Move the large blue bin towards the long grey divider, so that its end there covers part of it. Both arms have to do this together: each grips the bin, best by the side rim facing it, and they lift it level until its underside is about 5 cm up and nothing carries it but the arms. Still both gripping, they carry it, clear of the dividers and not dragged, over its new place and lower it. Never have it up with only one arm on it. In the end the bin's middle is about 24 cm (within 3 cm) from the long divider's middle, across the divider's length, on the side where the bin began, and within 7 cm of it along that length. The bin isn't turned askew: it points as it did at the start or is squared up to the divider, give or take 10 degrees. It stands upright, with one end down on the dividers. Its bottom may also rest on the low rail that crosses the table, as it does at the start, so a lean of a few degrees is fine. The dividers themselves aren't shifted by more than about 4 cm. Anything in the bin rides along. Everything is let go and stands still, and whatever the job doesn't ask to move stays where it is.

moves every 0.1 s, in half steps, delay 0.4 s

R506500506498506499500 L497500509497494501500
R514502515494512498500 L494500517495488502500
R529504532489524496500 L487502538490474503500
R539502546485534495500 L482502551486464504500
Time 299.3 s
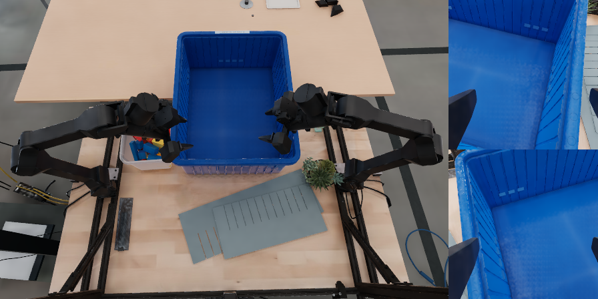C565 R526681355426564521528501596086 L470683349574564520527499404087

R552504557481546493496 L477504570481452506500
R560508566478552490500 L475508578476448508500
R564512576476560489495 L471512587474440508494
R565516580474562489500 L470514591473436510494
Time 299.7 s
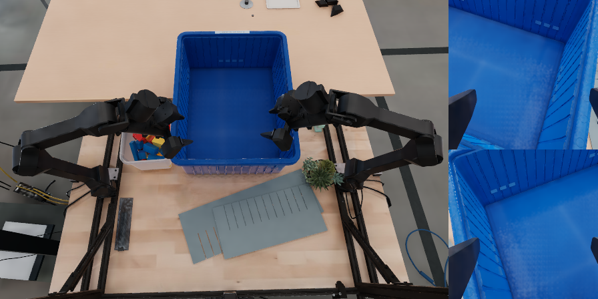C565 R530682359430567525539505592086 L468683354570566526539495408087

R564520584474562491495 L472518592473436510500
R561524585472562490500 L472520590473436510500
R550530581474560491500 L478524586476438508494
R543532577475556491500 L482526581476442508500
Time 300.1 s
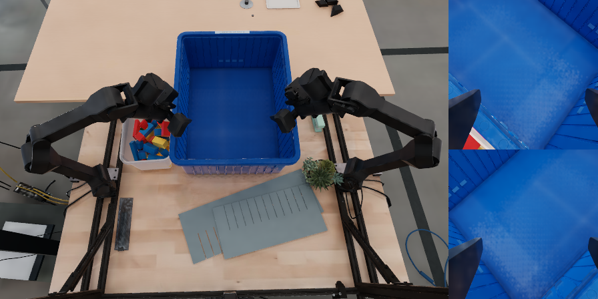C565 R542684372448576538571514570080 L463685370553575538571485431080

R530532566480548491500 L487526567478450507500
R520532556482542491500 L490526558483456507500
R508526539487528495500 L495520538490470505500
R504518525492520497500 L498516525492480504500
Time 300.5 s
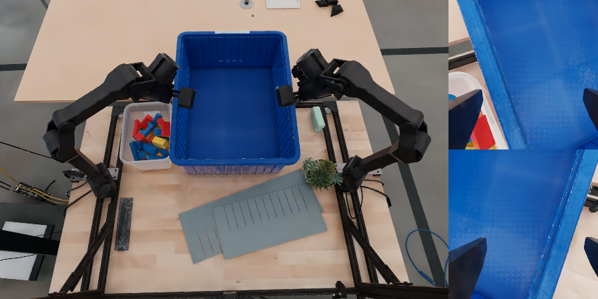C565 R553689389471587541594517530075 L458690388529586542594482471075

R502506513498508499500 L500508511496492501500
hold
hold
hold
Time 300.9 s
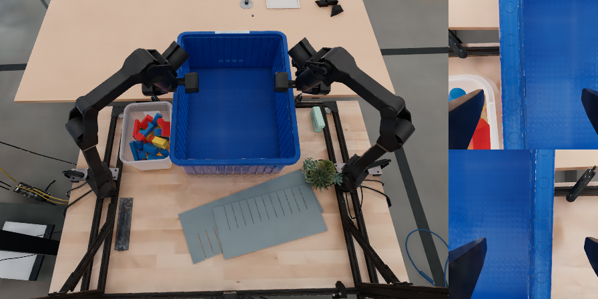C565 R556695398486592536599514503075 L456695398514591539599485499075

hold
R500510506 L495508507
R500522513 L491518514
R500536519500500500493 L488536521500498500495
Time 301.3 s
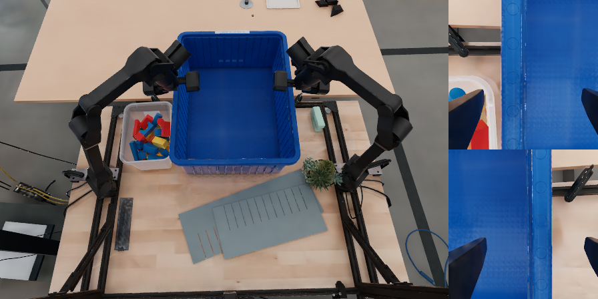C565 R556696399487592536599514501075 L456696399513592538599486502075

R500546523501502498493 L488544523500500500495
R500548519500502500489 L488548521500500500490
R500546517498500499493 L492546516500500500493
R500534511500500500485 L497534509500500500485
R501524504500500500489 L501522504500500500491
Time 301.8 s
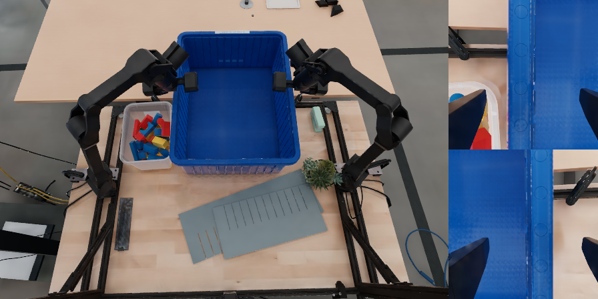C565 R556701402487592536599514501069 L454701402513592538599485502069

R499512502500500500460 L501510503500500500460
R500502500500500500460 L499504502500500500460
R500500500500500500465 L500500500500500500464
R500500500500500500479 L500498500500500500480
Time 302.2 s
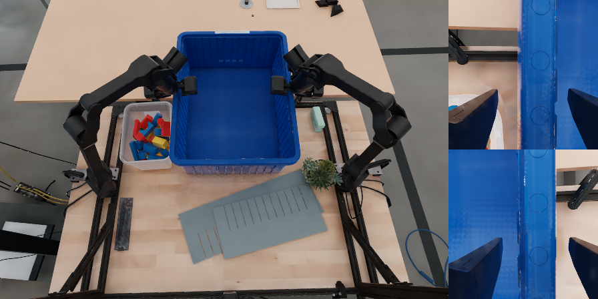C565 R556709405487592536599514501047 L452709405513592538599485502047

R502500501500500500479 L500498500500500500480
R500500500500502500479 L500500500500500500480
hold
hold
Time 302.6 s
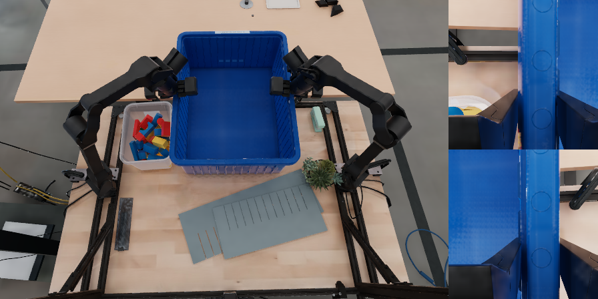C565 R556710405487592536599514501021 L452710405513592538599485502021

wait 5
R502492501 L500492500
R500484500 L499484502
R500466500 L499466502
R499450502 L502448501
R499440502 L501440503
R499440502 L499440502
R499454502 L499454502
R499466502 L499466502
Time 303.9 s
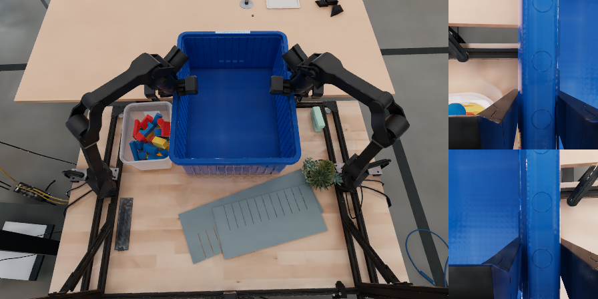C565 R556707404488593534599512500021 L453707405512593535599486502021

R499480502 L502482501
R497488501 L502488501
R497492501 L499492502
R499492502 L499492502
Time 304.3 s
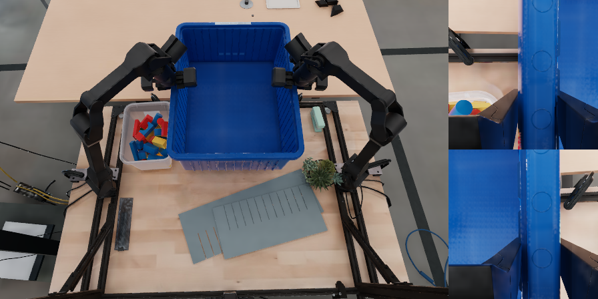C565 R556698405488593534599512500021 L453698405512593536599487502021

R499494502 L499492502
R499494502 L500494500
R499492502 L499490502
R497492501 L501492503
R499492502 L502490501
R499494502 L499492502
R499492502 L500492500
R499492491 L499492491
R498492480 L500492483
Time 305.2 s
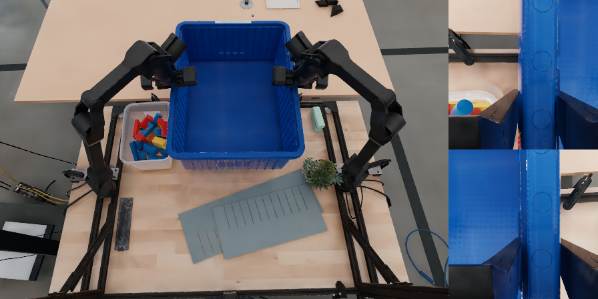C565 R556697405488593534599512500021 L453697405512593536599487502021

R498492463 L500492464
R499494449 L502494448
R500494434 L503492431
R501492424 L501492424
R503494418 L501492418
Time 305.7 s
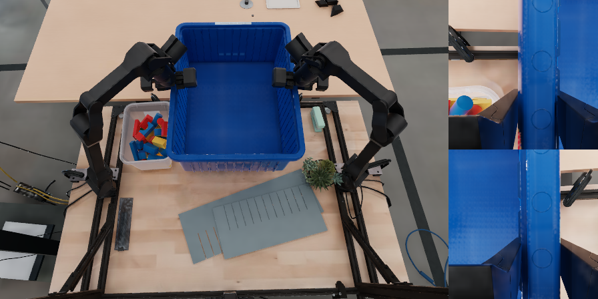C565 R556697402489593534599512500021 L453697403512593536599487502021

R503494414 L501492413
R501494418 L502492416
R501492420 L501492418
R501494430 L499496430
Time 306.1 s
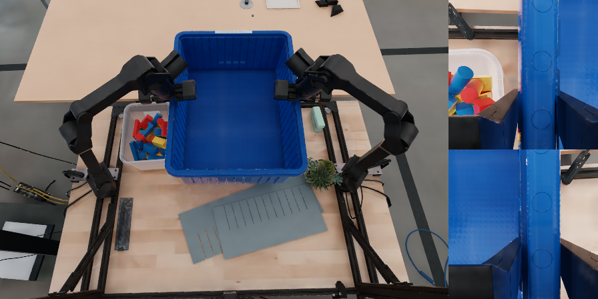C565 R557696388489593535599512500021 L453697389512592536599487502021

R500498439 L500496439
R500506458 L502506458
R501514473 L501512473
R501526490 L500526487
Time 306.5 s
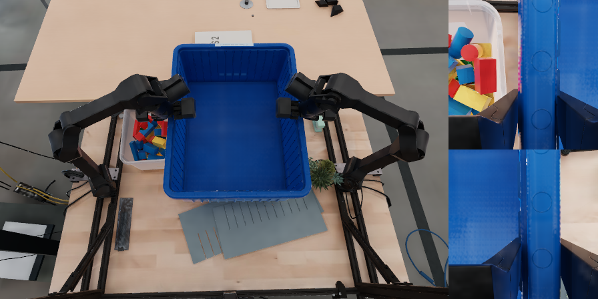C565 R557696371489593536599512500021 L453696372512592537599487502021

R501536498 L499534497
R499538502 L499538502
R499538502 L499536502
R499528502 L500526500
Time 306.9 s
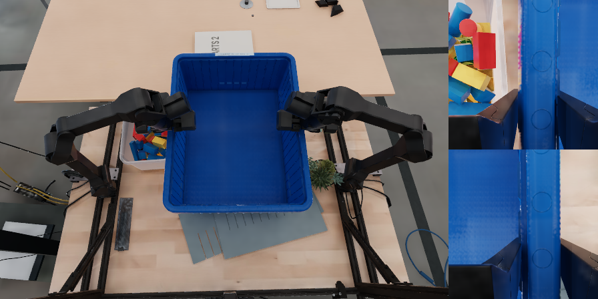C565 R557698363489593536599512500021 L454699363512592537599487502021

R499520502 L500520500
R500510500 L500510500
R502506501 L499506502
R499504502 L499502502
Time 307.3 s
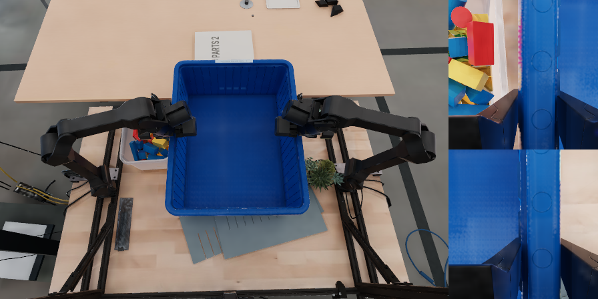C565 R557707363489593536599512500021 L454707363512592537599487502021

R499504502 L499504502
R499504502 L499502502
R501502503 L499502504
hold
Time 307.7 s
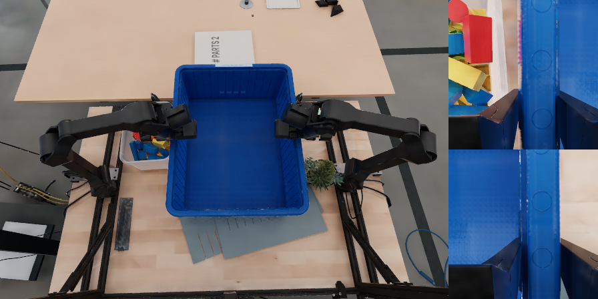C565 R557710363489593536599512500021 L454710363512592537599486501021

L499496502
L499496502
L499496502
L499496502
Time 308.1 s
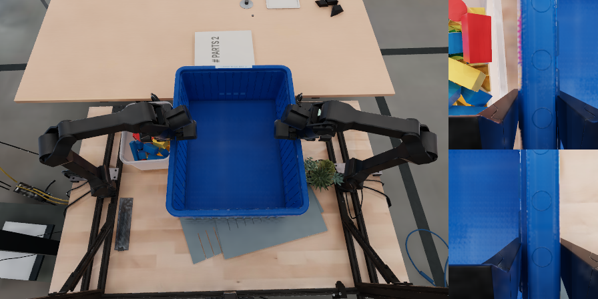C565 R557710363488592536599513501021 L454711363513592537599486501021

hold
L499496502
L499496502
R500500500500498500527 L499496504503500499528
R500500500500498500527 L499496502503500499528
R502500501500500500525 L499498502502500501526
L497500501500500500505
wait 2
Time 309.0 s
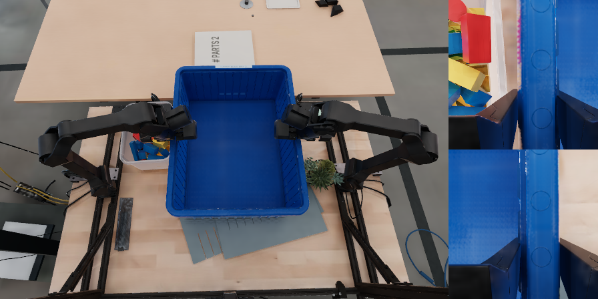C565 R558710363488592537599513501033 L454710363513591538599485501032

hold
hold
R499490497500500500512 L501490498500498500513
R501482496500500500512 L499482496500500500513
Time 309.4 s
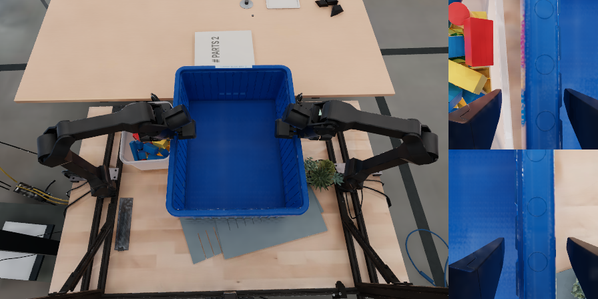C565 R558710364488592538599513500048 L453710363513591539599485501047

R504462495499500502518 L495462496501500498518
R506448494499500504512 L493448495499500496511
R511436493500500511518 L490436492500500489519
R513434492500500517511 L486434491500500483511
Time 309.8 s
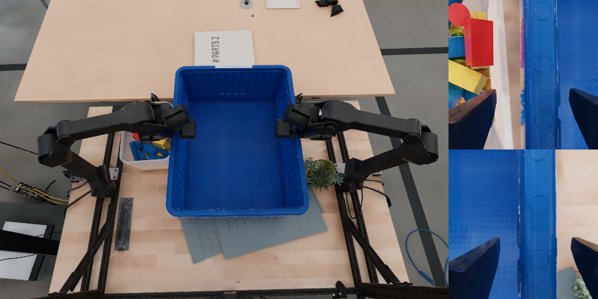C565 R558709363488592538599513501058 L453709363513591539599485501059

R518438491499500521505 L482436491500498481506
R520442492497500520500 L480442491500500481500
R517458495499500515500 L483460494500500487500
R514472496501500509500 L485474495501500492500
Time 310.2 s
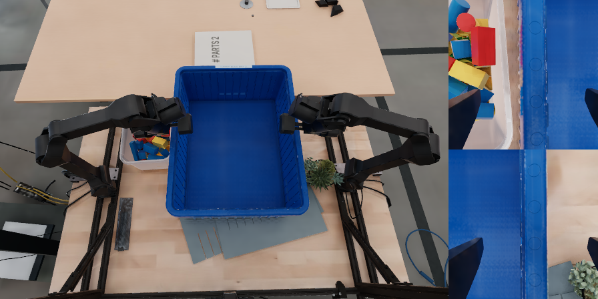C565 R559698362483591538598518501084 L452699362518590539598480501084

R508490496 L492488497
R503496499 L496496499
hold
hold
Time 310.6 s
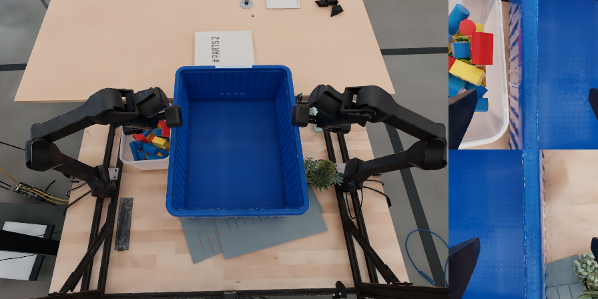C565 R563689361473589537596529500085 L448689361528588539595469502086

hold
hold
hold
hold
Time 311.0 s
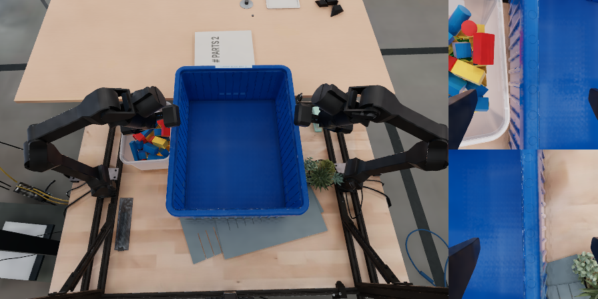C565 R563688361472589537595530500085 L448688360528587539595469501086

hold
hold
hold
hold
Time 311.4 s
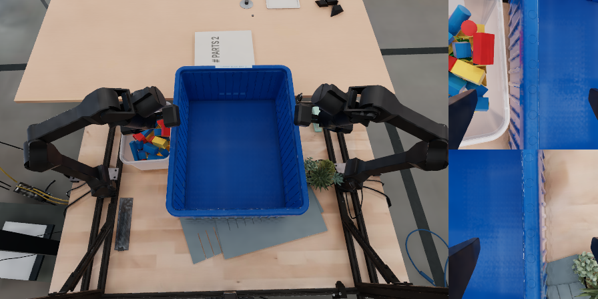C565 R563688361472589537595530500085 L448687360529587539595468501086

hold
hold
hold
hold
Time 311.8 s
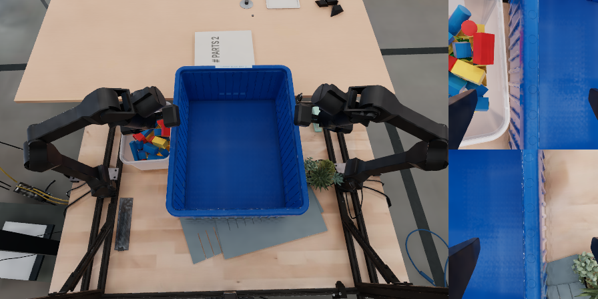C565 R563688361472589537595530500085 L448687360528587539595468501086

done
